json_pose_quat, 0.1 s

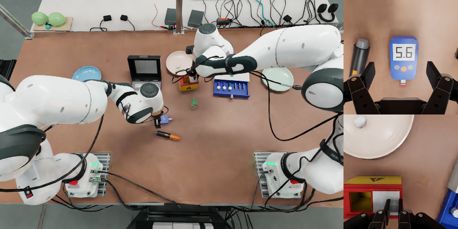R 516 -98 101, 0 1 -100, 15 -99 -1, 17. L 266 132 67, 0 1 -100, 100 9 0, 80. Camera -11 32 940, 33 2 -95, -1 -100 -3
{"right": {"position": [0.516, -0.098, 0.101], "rotation": [0.003, -0.997, -0.077, -0.001], "gripper": 0.017}, "left": {"position": [0.266, 0.132, 0.067], "rotation": [0.003, -0.673, -0.739, -0.004], "gripper": 0.080}}

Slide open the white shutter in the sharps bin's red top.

{"right": {"position": [0.516, -0.097, 0.101], "gripper": 0.000}, "left": {"position": [0.269, 0.127, 0.028], "rotation": [-0.001, -0.673, -0.739, -0.003]}}
